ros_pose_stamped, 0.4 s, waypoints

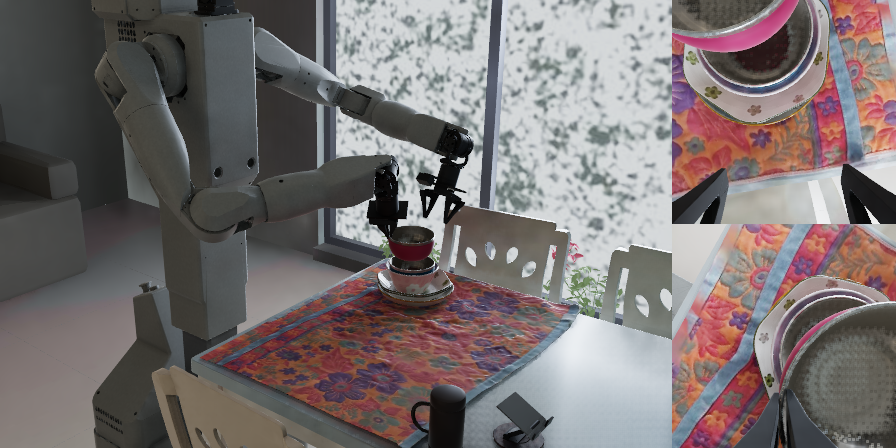R 488 209 179, -17 36 -92, 87 49 3, 5. L 520 389 185, -4 -41 -91, -98 17 -3, 69. Base. Head 0 56. Camera 1579 -1378 908, -59 73 -34, 78 62 0
right_pose: {position: {x: 0.4881, y: 0.2095, z: 0.1789}, orientation: {x: -0.494, y: -0.846, z: -0.117, w: 0.166}}
right_gripper: {position: 0.0047}
left_pose: {position: {x: 0.5195, y: 0.3891, z: 0.1845}, orientation: {x: 0.626, y: -0.751, z: 0.147, w: 0.150}}
left_gripper: {position: 0.0689}
base: {forward: 0.0000, left: 0.0000, turn_left: 0.000}
head: {pan: 0.000, tilt: 0.984}

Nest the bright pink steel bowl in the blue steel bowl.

right_pose: {position: {x: 0.4841, y: 0.2300, z: 0.1720}, orientation: {x: -0.486, y: -0.849, z: -0.127, w: 0.162}}
right_gripper: {position: 0.0000}
left_pose: {position: {x: 0.5198, y: 0.3911, z: 0.1864}, orientation: {x: 0.626, y: -0.751, z: 0.147, w: 0.150}}
left_gripper: {position: 0.0703}
head: {pan: 0.000, tilt: 0.987}
